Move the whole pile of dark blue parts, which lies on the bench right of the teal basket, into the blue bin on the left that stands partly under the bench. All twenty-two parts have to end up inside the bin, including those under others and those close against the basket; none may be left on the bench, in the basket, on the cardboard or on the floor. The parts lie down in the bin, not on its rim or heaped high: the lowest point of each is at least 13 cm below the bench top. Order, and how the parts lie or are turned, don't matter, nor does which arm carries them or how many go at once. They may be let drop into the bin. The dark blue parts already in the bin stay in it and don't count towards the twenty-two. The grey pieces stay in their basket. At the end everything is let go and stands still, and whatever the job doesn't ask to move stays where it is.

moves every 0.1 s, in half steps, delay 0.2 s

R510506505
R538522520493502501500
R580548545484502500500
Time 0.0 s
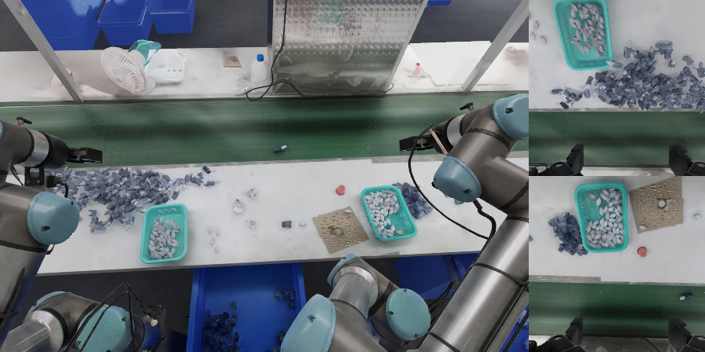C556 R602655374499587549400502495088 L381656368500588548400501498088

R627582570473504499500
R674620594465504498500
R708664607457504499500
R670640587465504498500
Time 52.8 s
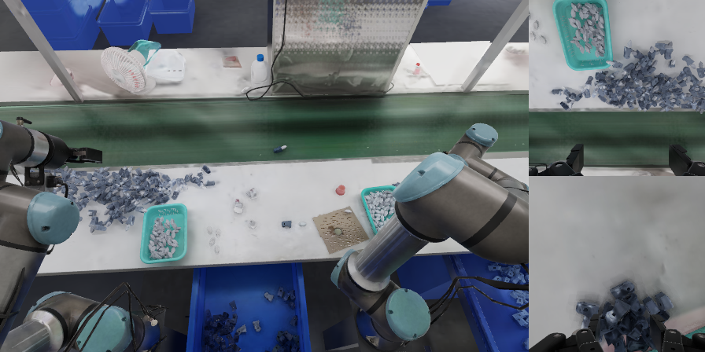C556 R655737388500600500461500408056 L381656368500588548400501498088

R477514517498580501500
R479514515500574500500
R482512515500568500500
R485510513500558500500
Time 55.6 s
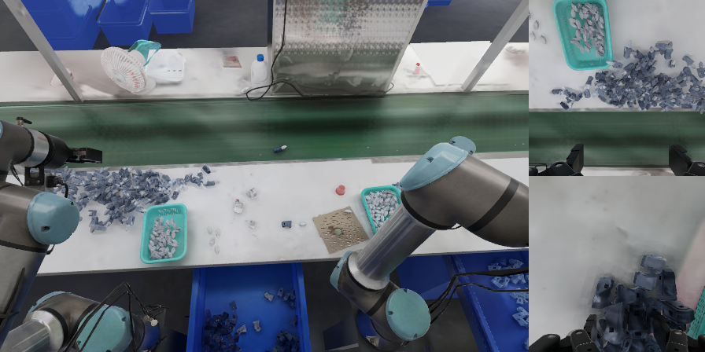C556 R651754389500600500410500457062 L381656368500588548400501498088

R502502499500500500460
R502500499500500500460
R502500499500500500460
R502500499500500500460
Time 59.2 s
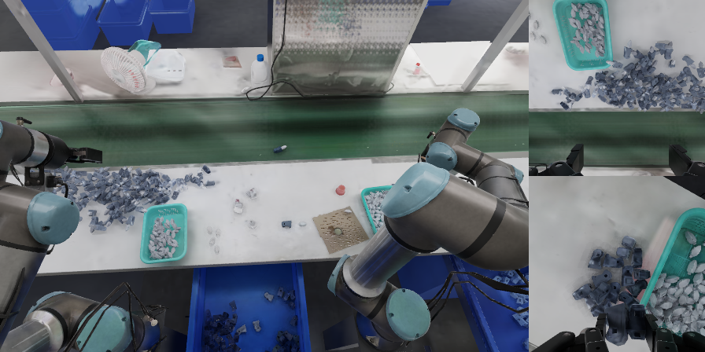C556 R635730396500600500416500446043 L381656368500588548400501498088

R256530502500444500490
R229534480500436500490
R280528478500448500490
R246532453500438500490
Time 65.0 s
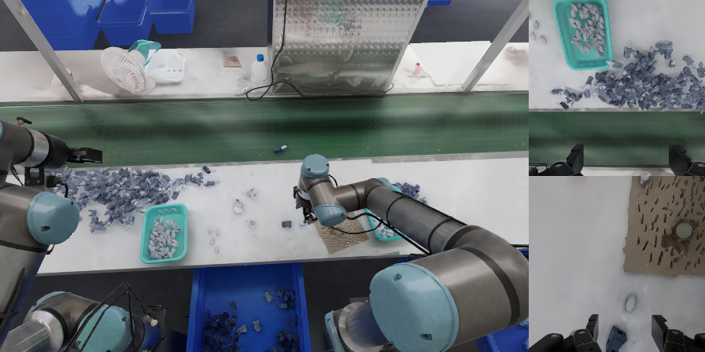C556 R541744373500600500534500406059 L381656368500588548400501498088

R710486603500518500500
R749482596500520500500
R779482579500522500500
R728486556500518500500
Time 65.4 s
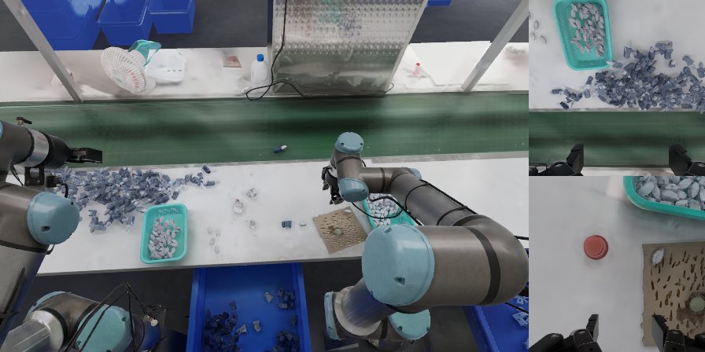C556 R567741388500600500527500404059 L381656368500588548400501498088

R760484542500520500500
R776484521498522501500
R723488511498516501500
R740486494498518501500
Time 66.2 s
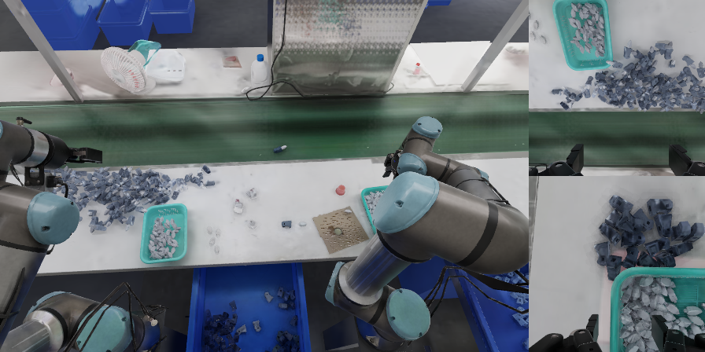C556 R626737394500600500511500401059 L381656368500588548400501498088

R662492450500512500500
R643494450500510500500
R613496457498508501500
R575498468498506501500
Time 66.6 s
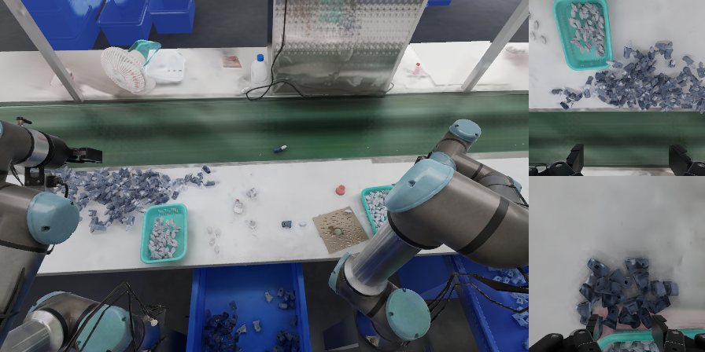C556 R648736389500600500506500400059 L381656368500588548400501498088

R544500481
R522502489
R510502494
R506504498
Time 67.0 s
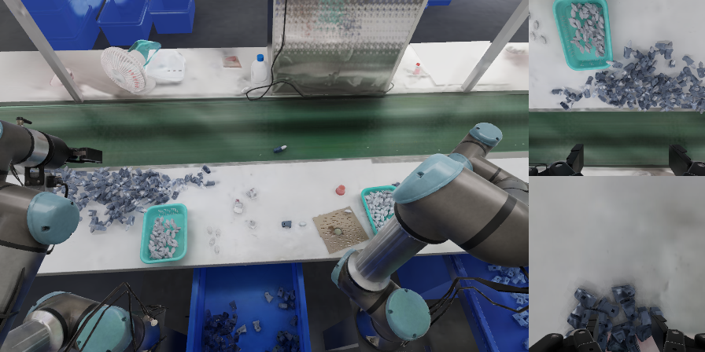C556 R657735386500600500503500400059 L381656368500588548400501498088

R503504497
R503504497
hold
hold
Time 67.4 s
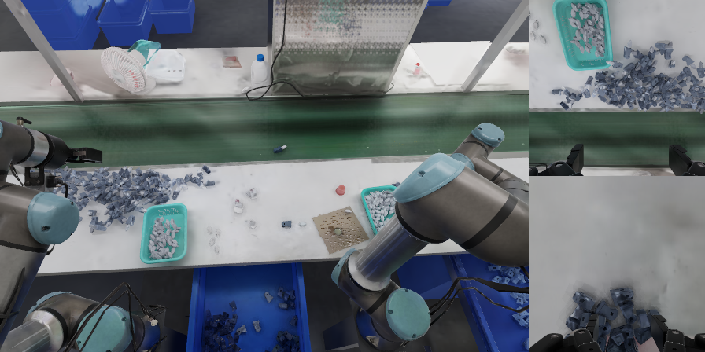C556 R658735385500600500503500400059 L381656368500588548400501498088

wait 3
R503510500
R508518501
R513528502
R515534503
R515538503
R514540501
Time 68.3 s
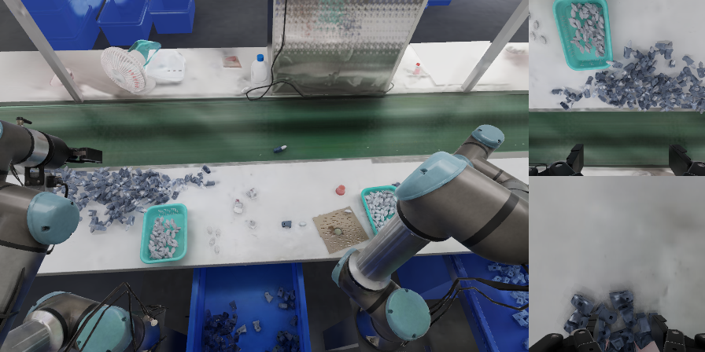C556 R659738385500600500503500400059 L381656368500588548400501498088

R511542501
R510544499
R507544499
R504544499
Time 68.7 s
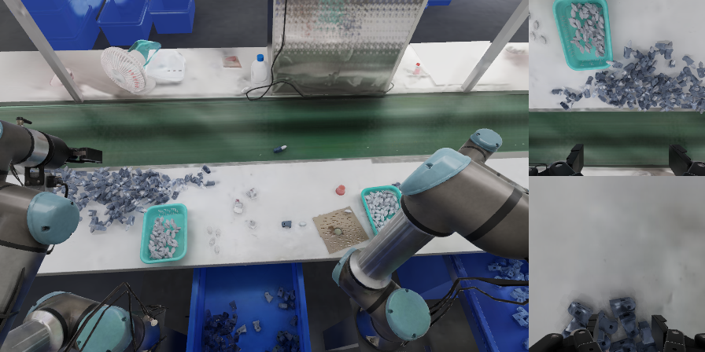C556 R661742386500600500503500400059 L381656368500588548400501498088

R503544500
R500544500
R500544500
R500544500
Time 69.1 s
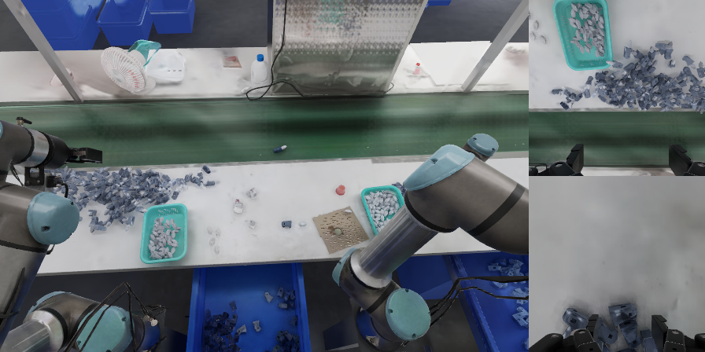C556 R661748386500600500503500400059 L381656368500588548400501498088

R500544500
R500546500
R500546500
R500546500
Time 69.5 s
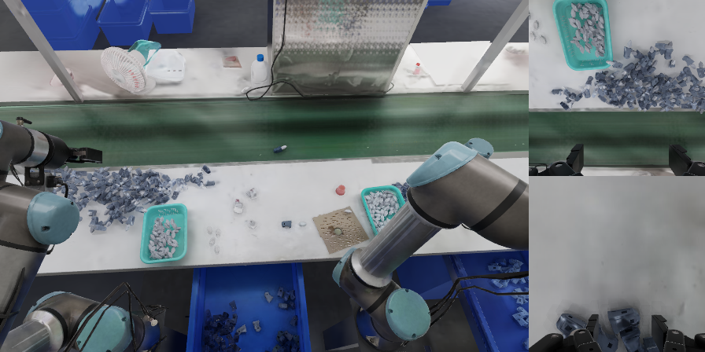C556 R661753386500600500503500400059 L381656368500588548400501498088

R500538500
R500532500
R500520500500500500460
R500512500500500500460
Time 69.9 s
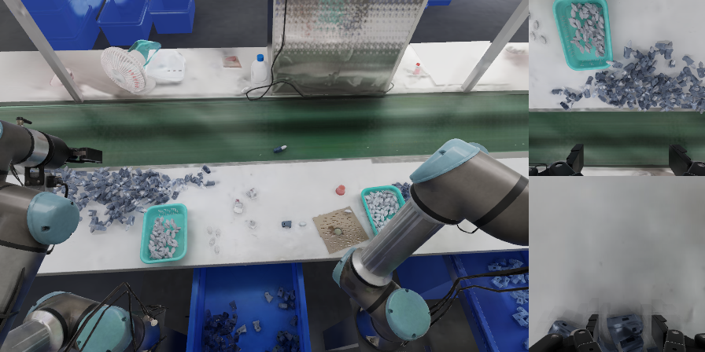C556 R661758386500600500503500400059 L381656368500588548400501498088

R500506500500500500460
hold
R499502498500500500460
R499502498500500500460
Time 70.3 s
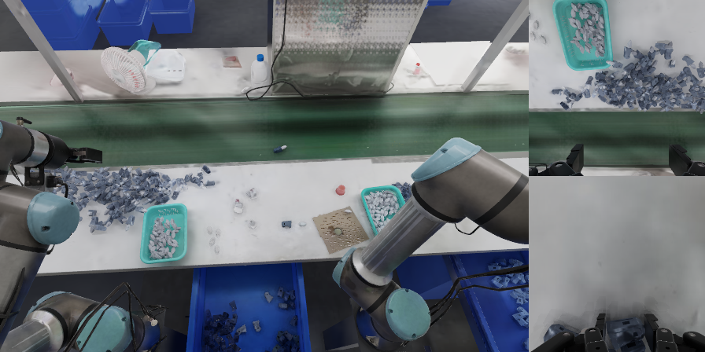C556 R661760386500600500503500400040 L381656368500588548400501498088

R499502498500500500460
R499500498500500500460
hold
hold
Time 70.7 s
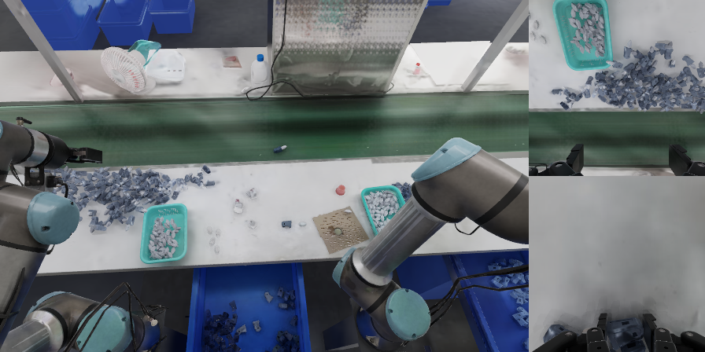C556 R661760386500600500503500400040 L381656368500588548400501498088

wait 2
R499454498
R499406498
R500360500
R503326503
R501358502
R476372499
R452386499
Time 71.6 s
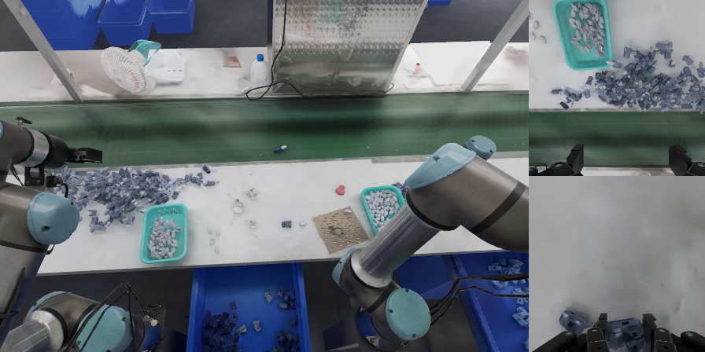C556 R661744386499600500503500400040 L381656368500588548400501498088

R453414500
R462440501
R476462502
R487478500
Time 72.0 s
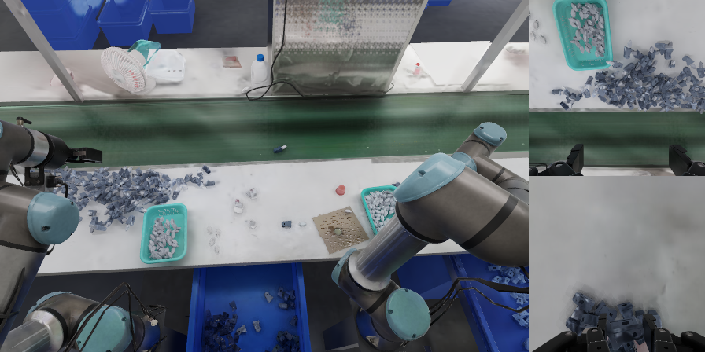C556 R657732385499600500503500400040 L381656368500588548400501498088

R493488501
R496492501
R498494501
R498496501
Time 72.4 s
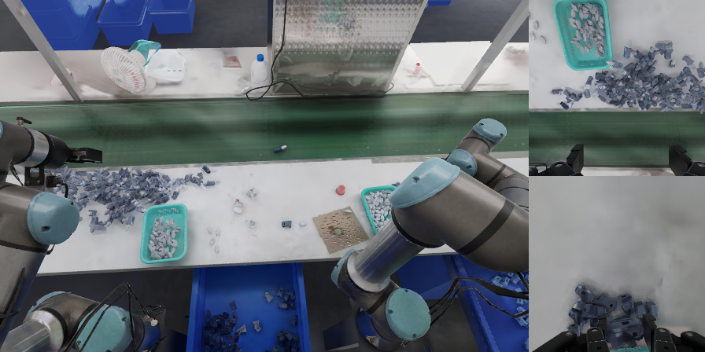C556 R655730385499600500503500400040 L381656368500588548400501498088

hold
hold
hold
hold
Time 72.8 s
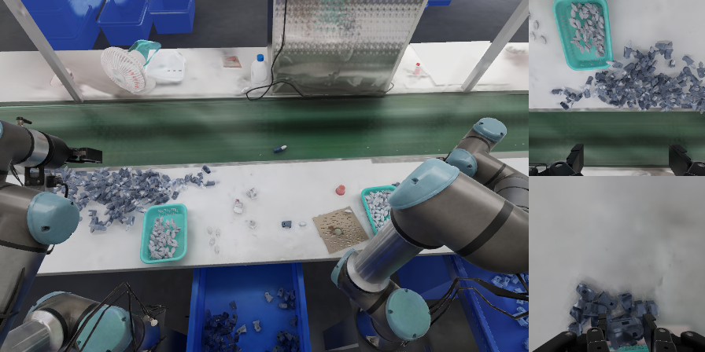C556 R655729385500600500503500400040 L381656368500588548400501498088

hold
R494502502
R472506513500494500490
R437510524500488500490
R392514539500478500490
R344520548500470500490
R295524552500460500490
R250528548500452500490
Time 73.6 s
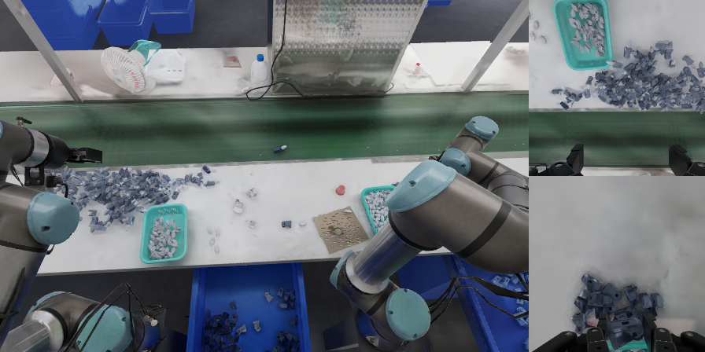C556 R647730389500600500509500400040 L381656368500588548400501498088

R296524534500462500490
R267526521500456500490
R241530503500450500490
R289524498500460500490
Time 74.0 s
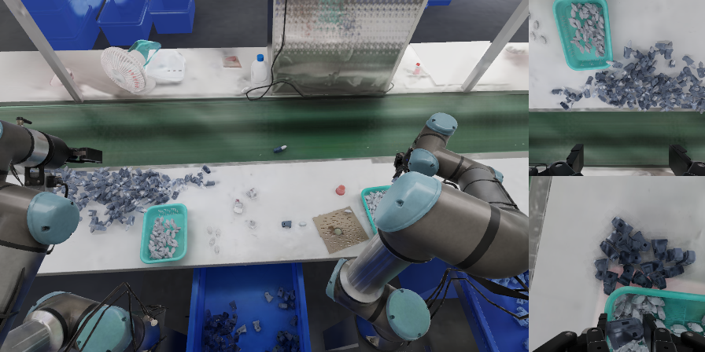C556 R620733395500600500526500404040 L381656368500588548400501498088

R254528478500452500490
R228532450500446500490
R278526451500456500490
R250530423500448500490
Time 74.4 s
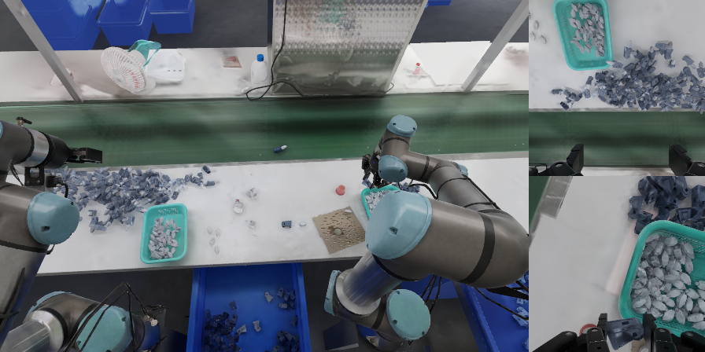C556 R592737394500600500544500410040 L381656368500588548400501498088

R235534391500442500490
R288528404500452500490
R272532373500446500490
R269534341500442500490
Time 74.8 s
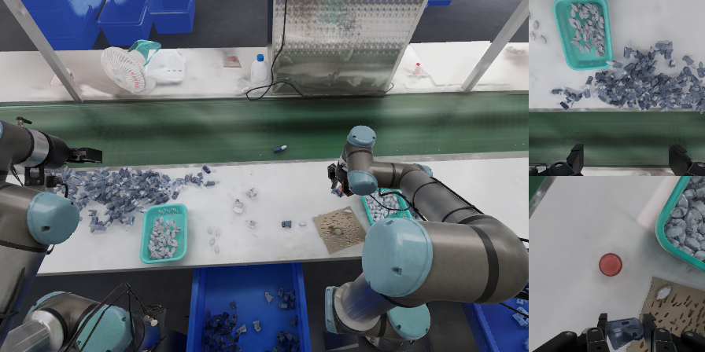C556 R561740385500600500563500422040 L381656368500588548400501498088

R320528367499454498490
R314530335499448498490
R323532312499444498490
R364526345500456500490
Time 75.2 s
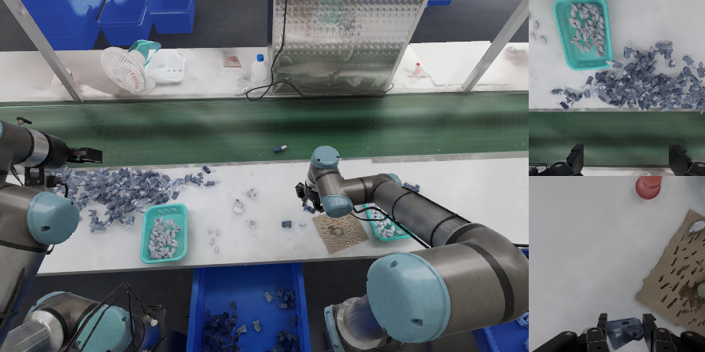C556 R536744369500600500578500438040 L381656368500588548400501498088

R368528321500452500490
R380528308500450500490
R387530292500448500490
R403530286500448500490
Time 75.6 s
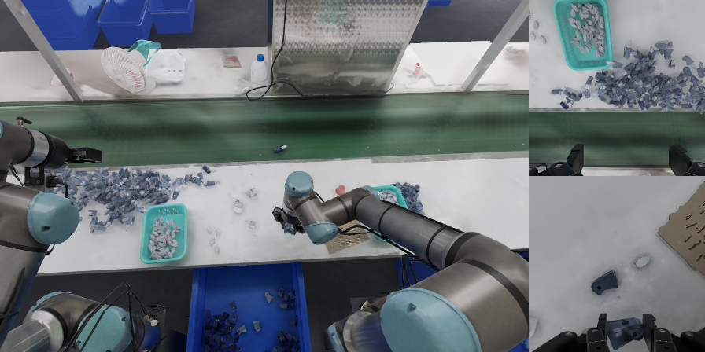C556 R518747349500600500589500455040 L381656368500588548400501498088

R422528296500450500490
R444524319500456500490
R462520352500464500490
R477514392500474500490
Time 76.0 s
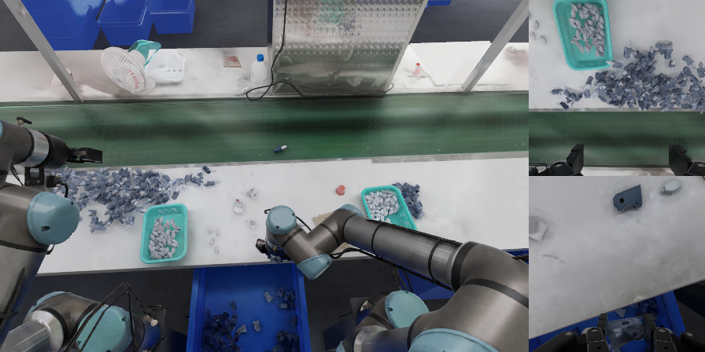C556 R506750324500600500597500475040 L381656368500588548400501498088

R488510429500484500490
R494506458500492500490
R498502479
R501502489
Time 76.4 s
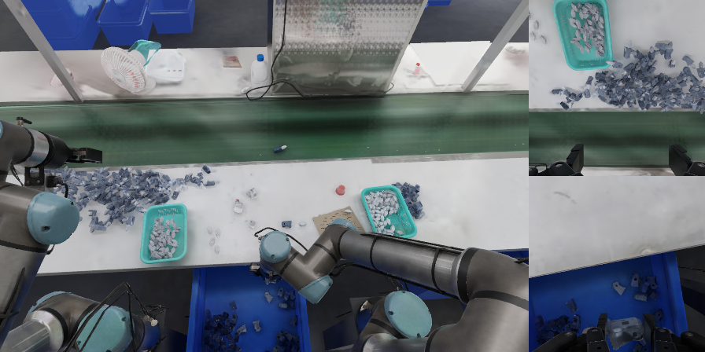C556 R503752312500600500599500485040 L381656368500588548400501498088

R500500494
hold
hold
hold
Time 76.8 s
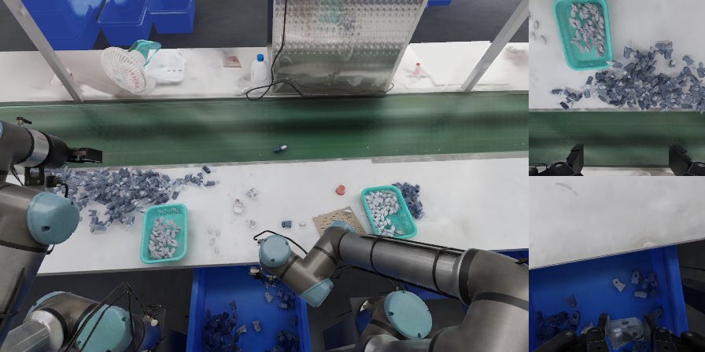C556 R503752311500600500599500485040 L381656368500588548400501498088

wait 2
R500496500500500500518
R500492500500500500518
R500492500500500500518
R498492501500500500517
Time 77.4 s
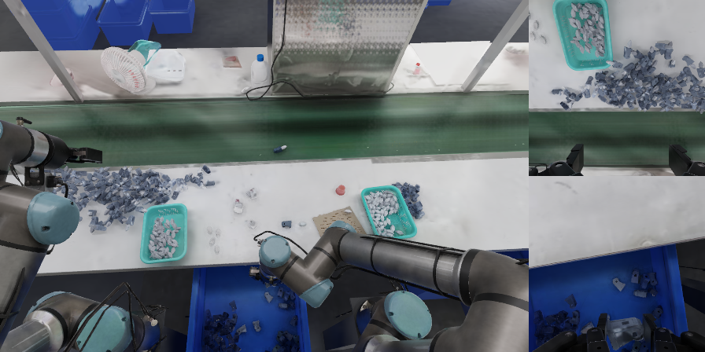C556 R504752310500600500599500485040 L381656368500588548400501498088

R498494501500500500514
R500496503
R500496503
R500498503
